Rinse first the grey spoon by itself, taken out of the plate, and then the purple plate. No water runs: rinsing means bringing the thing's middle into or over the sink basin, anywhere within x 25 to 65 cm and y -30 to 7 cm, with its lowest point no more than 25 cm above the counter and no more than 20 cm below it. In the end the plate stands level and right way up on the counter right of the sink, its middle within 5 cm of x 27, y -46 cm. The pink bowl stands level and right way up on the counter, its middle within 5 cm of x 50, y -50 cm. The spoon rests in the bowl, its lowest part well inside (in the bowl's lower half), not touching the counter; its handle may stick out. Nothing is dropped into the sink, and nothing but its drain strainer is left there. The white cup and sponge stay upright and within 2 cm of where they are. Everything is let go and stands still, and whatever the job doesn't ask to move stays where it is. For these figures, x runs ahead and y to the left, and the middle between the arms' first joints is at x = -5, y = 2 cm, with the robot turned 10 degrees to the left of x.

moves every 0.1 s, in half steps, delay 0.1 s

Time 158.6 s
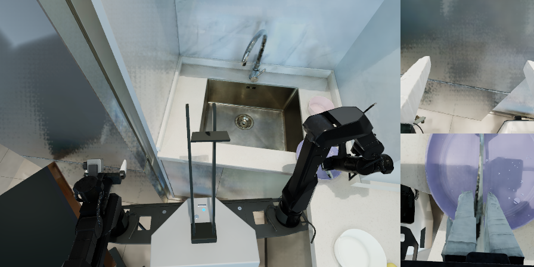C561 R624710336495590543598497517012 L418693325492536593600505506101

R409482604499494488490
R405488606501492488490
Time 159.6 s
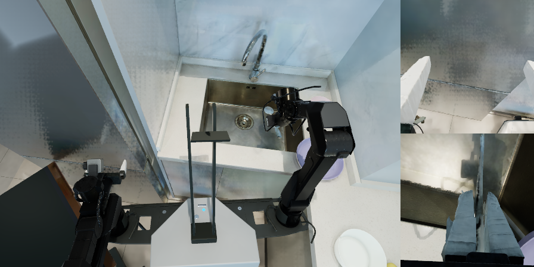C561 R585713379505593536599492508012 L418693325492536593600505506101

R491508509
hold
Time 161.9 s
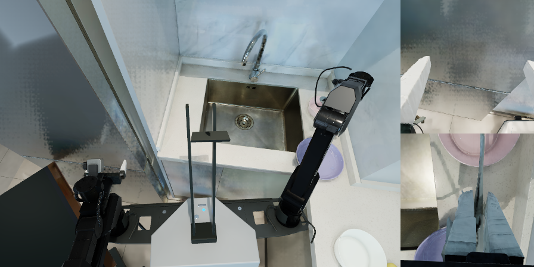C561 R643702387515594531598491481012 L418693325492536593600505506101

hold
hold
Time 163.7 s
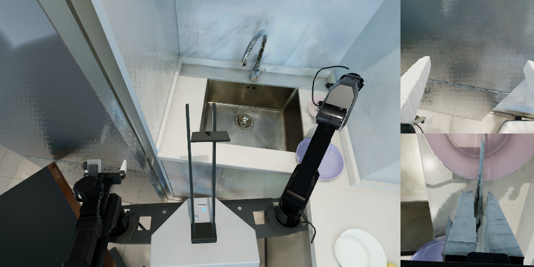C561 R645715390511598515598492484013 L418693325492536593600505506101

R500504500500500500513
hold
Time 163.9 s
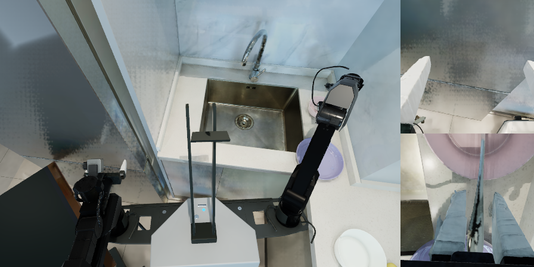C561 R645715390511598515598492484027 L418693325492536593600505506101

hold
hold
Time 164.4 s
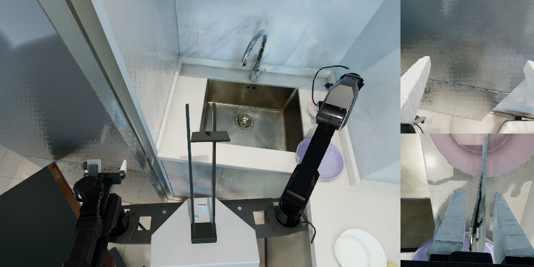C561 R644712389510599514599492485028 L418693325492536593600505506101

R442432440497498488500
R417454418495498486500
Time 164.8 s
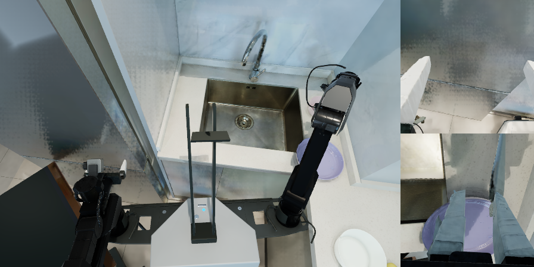C561 R633704376517598508598485486028 L418693325492536593600505506101

R409480414497494484500
R409488414497492486500
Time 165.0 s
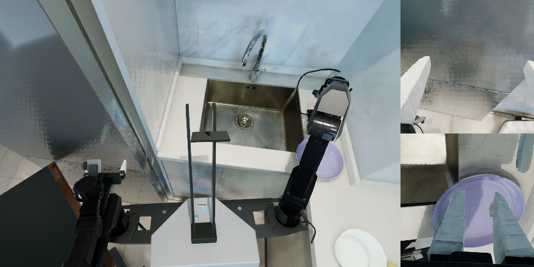C561 R625704367522598504597479488028 L418693325492536593600505506101

R412494412495492486500
R427514417495492486500
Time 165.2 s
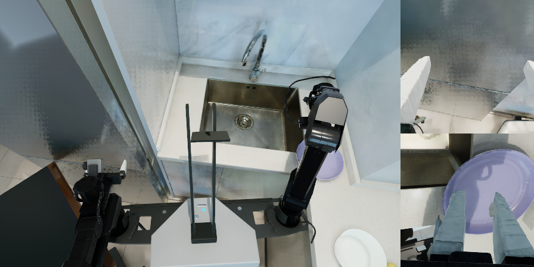C561 R617704358527596501596473489028 L418693325492536593600505506101

R441532424495490488500
R462536441495490492500
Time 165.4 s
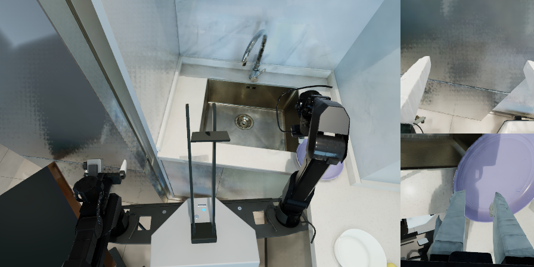C561 R611706351533594500594467492028 L418693325492536593600505506101

R479534461494492494500
R491520481
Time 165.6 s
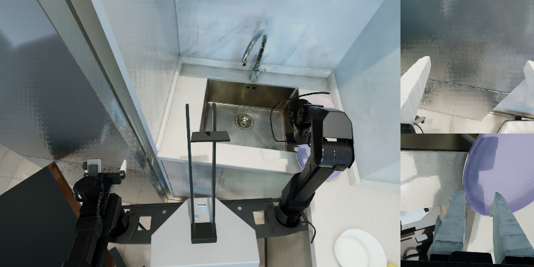C561 R607709345536593498593464496028 L418693325492536593600505506101

R495508492
hold
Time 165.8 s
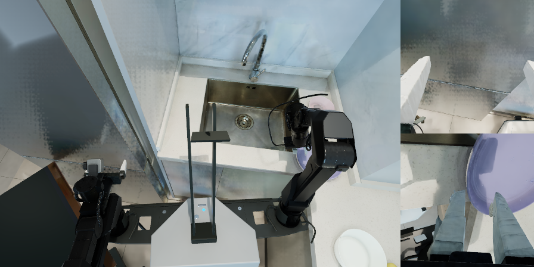C561 R607711343537593497593463497028 L418693325492536593600505506101

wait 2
R498524504
R496548506
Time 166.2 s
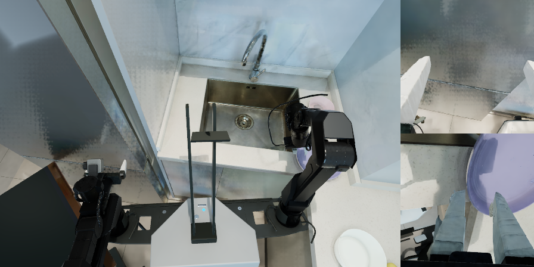C561 R607712344537593499593463497028 L418693325492536593600505506101

R498554500
R504548496
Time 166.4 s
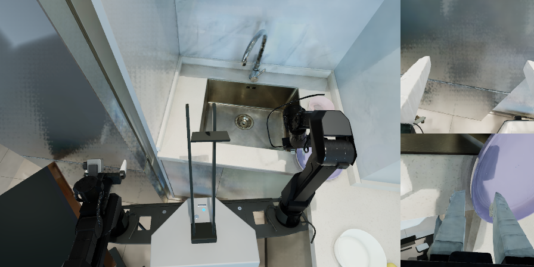C561 R606716345537593500593463496028 L418693325492536593600505506101

R506534496
R506526494
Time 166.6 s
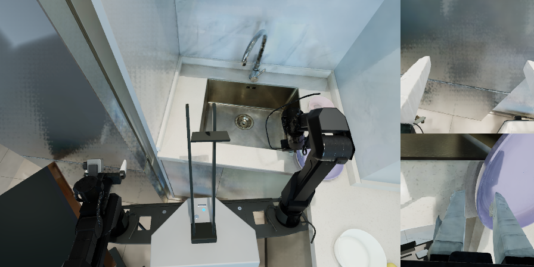C561 R607720345537593500593463496028 L418693325492536593600505506101

R508520495
R506518496
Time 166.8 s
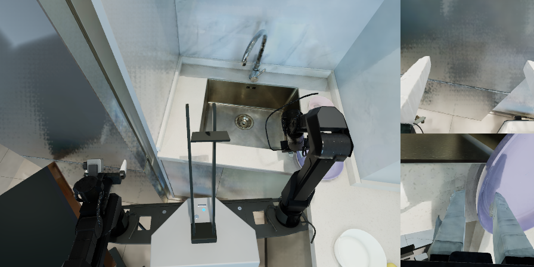C561 R607722345537593499593463497028 L418693325492536593600505506101

R504512496
R500506496
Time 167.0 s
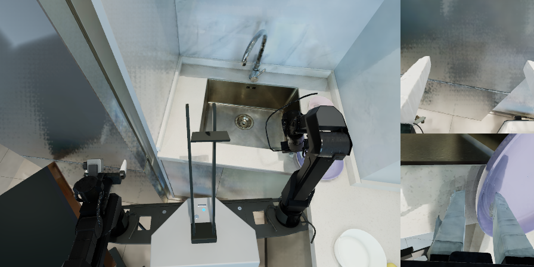C561 R608723345537593499593463497028 L418693325492536593600505506101

R500504498
hold
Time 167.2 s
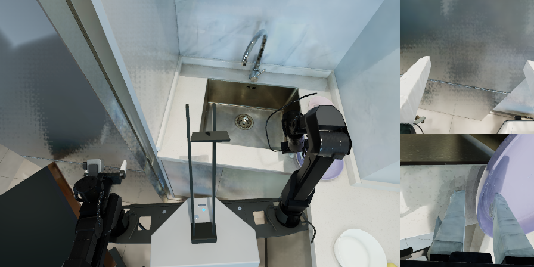C561 R608724345537593499593463497028 L418693325492536593600505506101

hold
hold
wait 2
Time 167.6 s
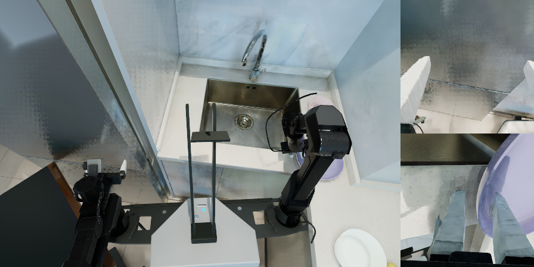C561 R608724345537593499593463497028 L418693325492536593600505506101

hold
R500500500500500500472
R500500500500500500472
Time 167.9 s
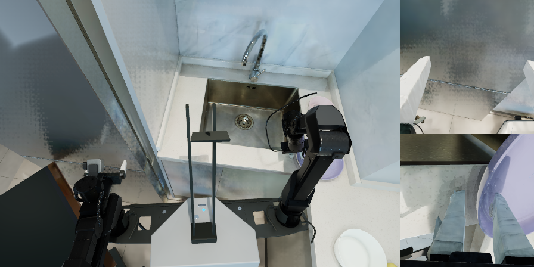C561 R608724345537593498593463497021 L418693325492536593600505506101

R500500500500500500487
hold
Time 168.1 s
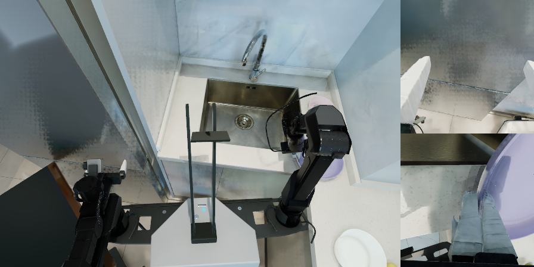C561 R608724345536593498593464497004 L418693325492536593600505506101

hold
hold
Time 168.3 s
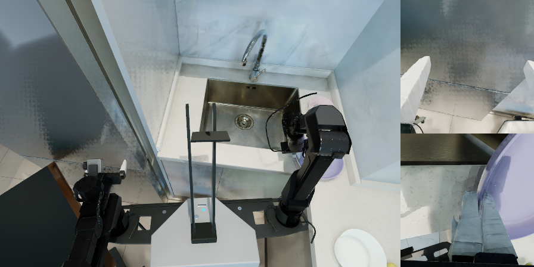C561 R608724345536593498593464497004 L418693325492536593600505506101

R498486500
R496472500
R475468516502496500497
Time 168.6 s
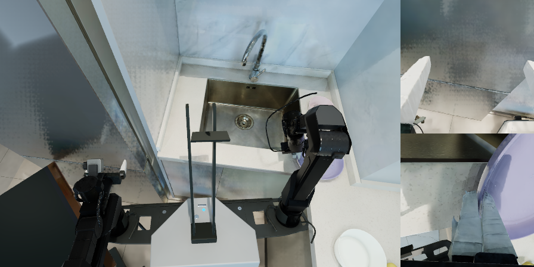C561 R608723344536593497593464497004 L418693325492536593600505506101

R454468535504492500497
R424480555504484500497
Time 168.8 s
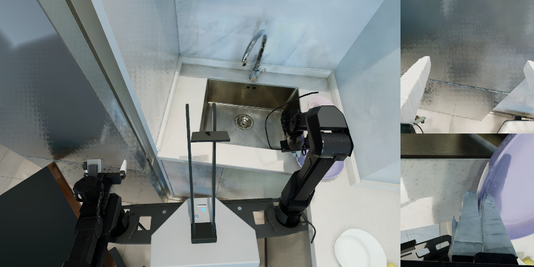C561 R605720345536593497593464497004 L418693325492536593600505506101

R406490564502480500497
R393498567498476502497
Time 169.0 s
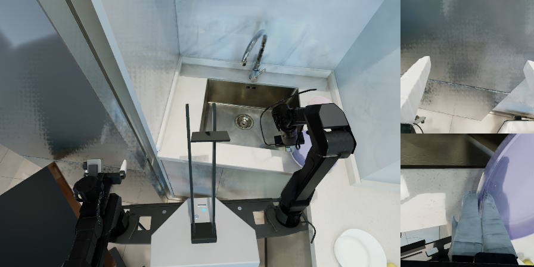C561 R598717351537593501593463500004 L418693325492536593600505506101

R391500567496476500497
R391502567496478500497
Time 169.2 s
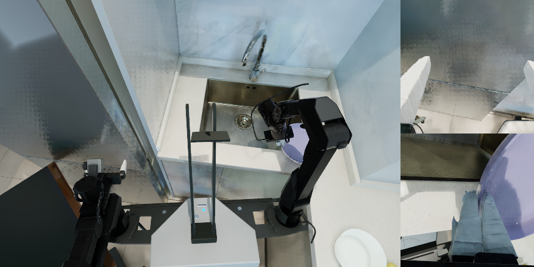C561 R588717358536593504593464506004 L418693325492536593600505506101

R394504565496478500497
R402506560496480498497
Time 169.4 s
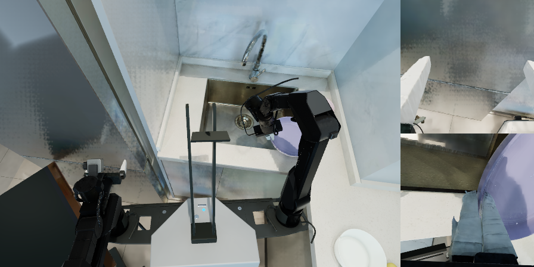C561 R577716364535593506593464513004 L418693325492536593600505506101

R408506554498482498497
R429508541498486498497
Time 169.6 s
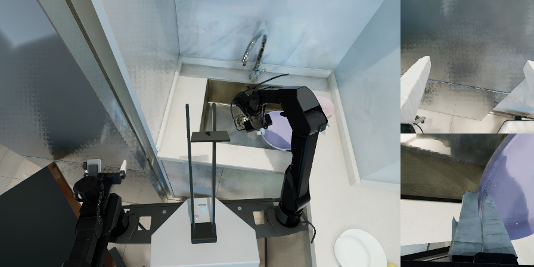C561 R568716370535593508592464519004 L418693325492536593600505506101

R446508531498490498497
R475504514
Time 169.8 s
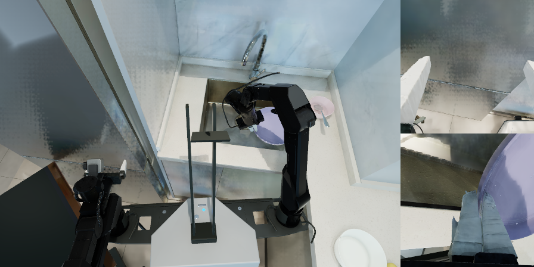C561 R562716374535593509591464523004 L418693325492536593600505506101

R490502505
hold
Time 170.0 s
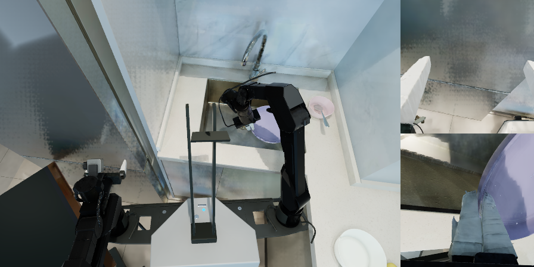C561 R560717375535593509590464524004 L418693325492536593600505506101

hold
hold
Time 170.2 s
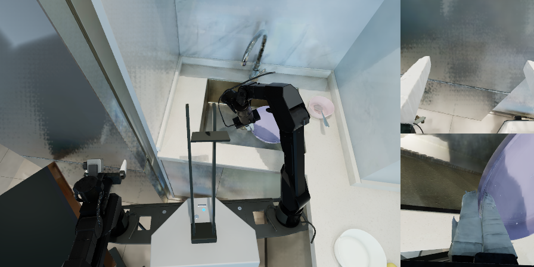C561 R560717375535593509590464525004 L418693325492536593600505506101

R537498484500506498497
R572502467500512500497
R607498453500518500497
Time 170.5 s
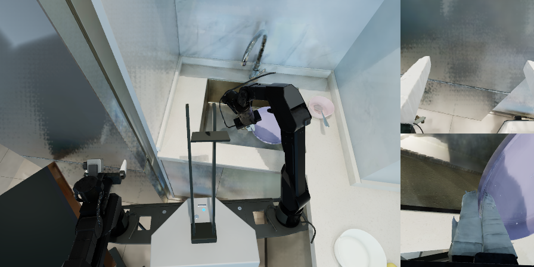C561 R563718374536593508590463523004 L418693325492536593600505506101

R620492450504522500497
R624490448504522500497
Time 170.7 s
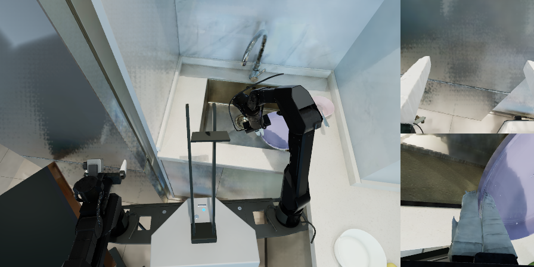C561 R573719369537593505591463518004 L418693325492536593600505506101

R624492446504522502497
R622494448506524500497
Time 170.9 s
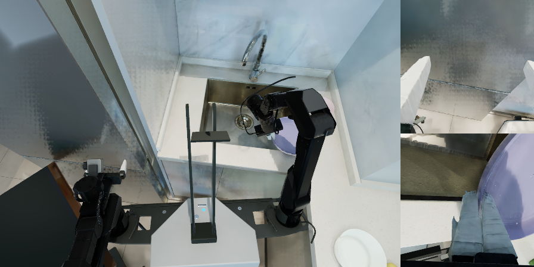C561 R585719363536593502592464513004 L418693325492536593600505506101

R622494448506524498497
R599498456506520500497
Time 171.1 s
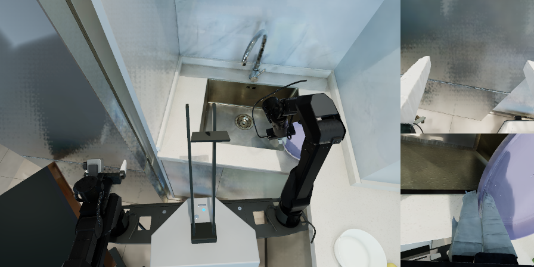C561 R597720358536593500593464507004 L418693325492536593600505506101

R578504465504518498497
R543512481504510498497
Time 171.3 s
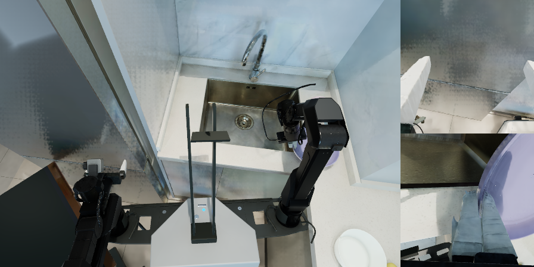C561 R606720354536593498593464501004 L418693325492536593600505506101

R521520491
R506522498
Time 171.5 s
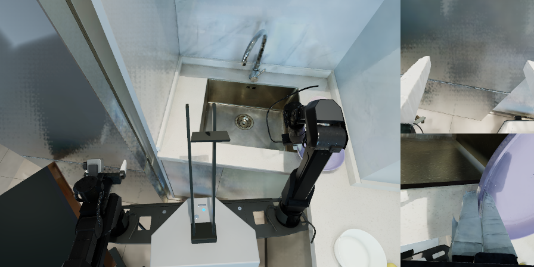C561 R609721352537593498593463497004 L418693325492536593600505506101

R504520500
R502512498
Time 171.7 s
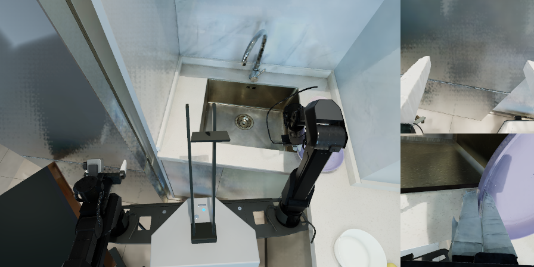C561 R610723353537593499593463497004 L418693325492536593600505506101

R500506498
hold
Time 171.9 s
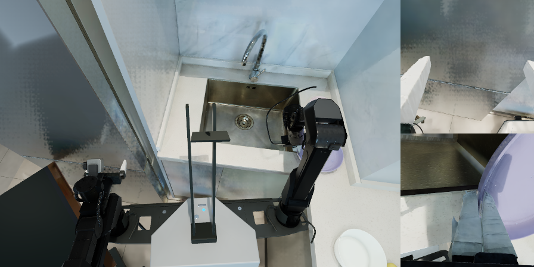C561 R610724352537593499593463497004 L418693325492536593600505506101

hold
R500500500500500500540
R500500500500500500540
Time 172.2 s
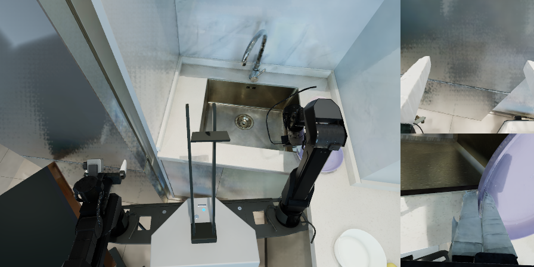C561 R610724352537593499593463497010 L418693325492536593600505506101

R500498500500500500540
R498498500500500500540
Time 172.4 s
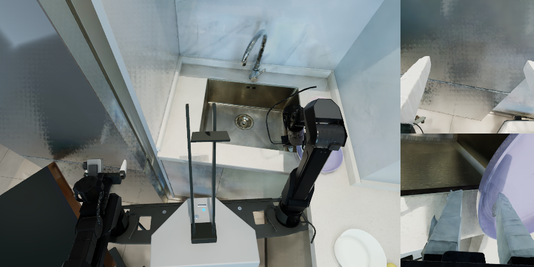C561 R610724352537593499593463497041 L418693325492536593600505506101

R488470501500500500540
R478444503500500500538
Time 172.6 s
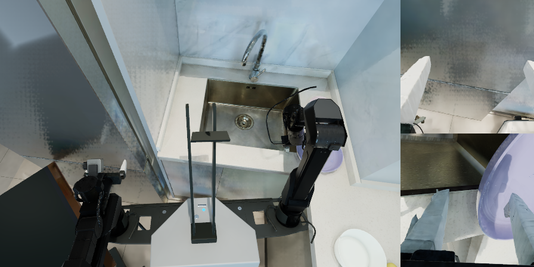C561 R610723352537593498593463497072 L418693325492536593600505506101

R469414510504500502521
R463396510504498500508
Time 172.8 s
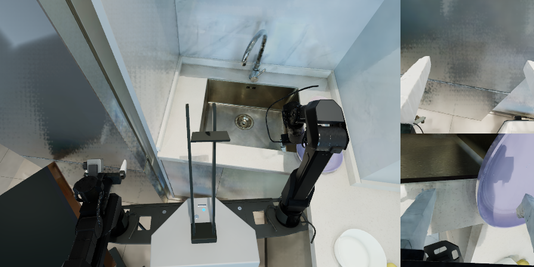C561 R607718351537593496593463497097 L418693325492536593600505506101

R471408510
R475432510
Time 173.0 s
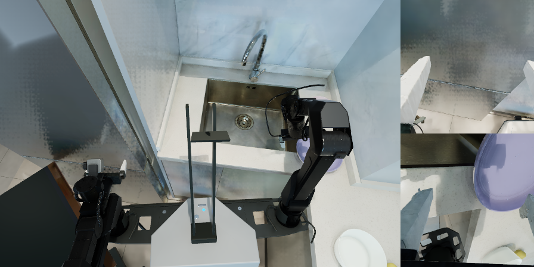C561 R605708352537593497593463497101 L418693325492536593600505506101

R488464505
R494488504
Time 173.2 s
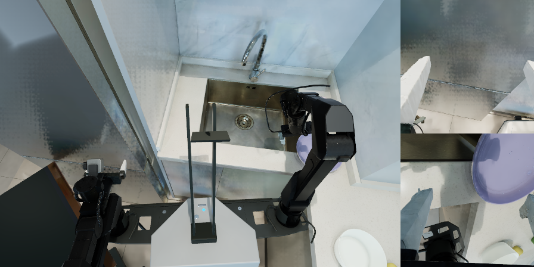C561 R603702353537593498593463497101 L418693325492536593600505506101

hold
hold
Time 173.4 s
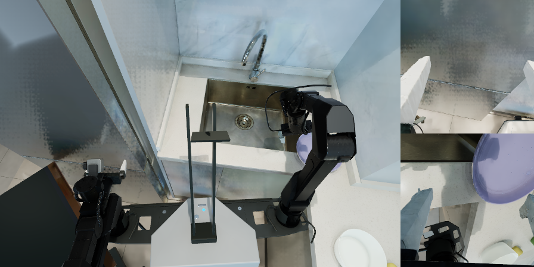C561 R602702353537593499593463497101 L418693325492536593600505506101

hold
hold
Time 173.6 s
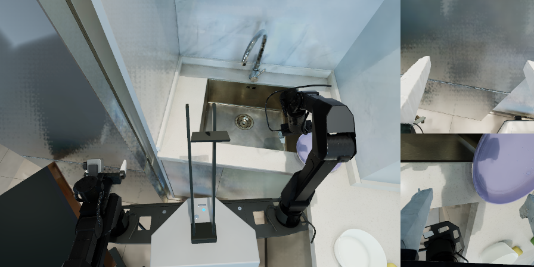C561 R602702353537593499593463497101 L418693325492536593600505506101

hold
hold
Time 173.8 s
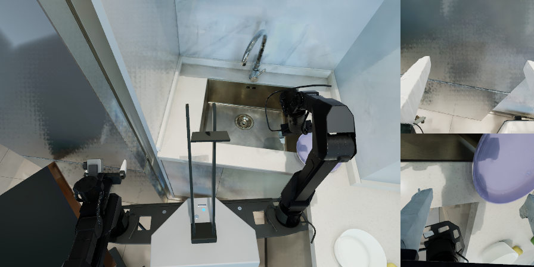C561 R602702353537593498593463497101 L418693325492536593600505506101

hold
hold
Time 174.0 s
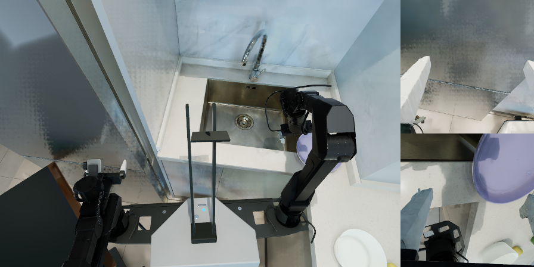C561 R602702353537593498593463497101 L418693325492536593600505506101

hold
hold
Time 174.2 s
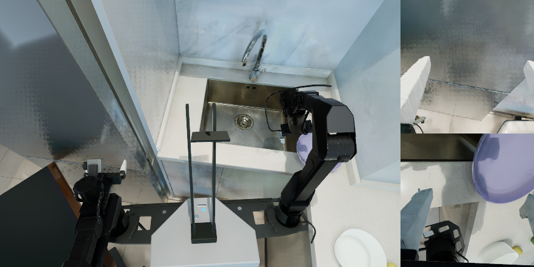C561 R602702353537593498593463497101 L418693325492536593600505506101

hold
hold
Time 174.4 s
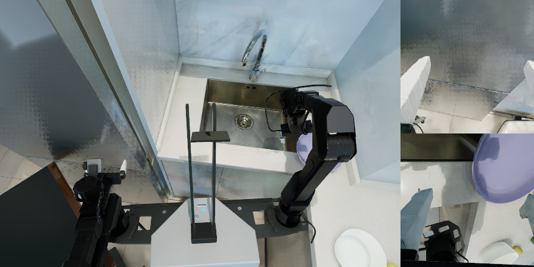C561 R602702353537593498593463497101 L418693325492536593600505506101

done
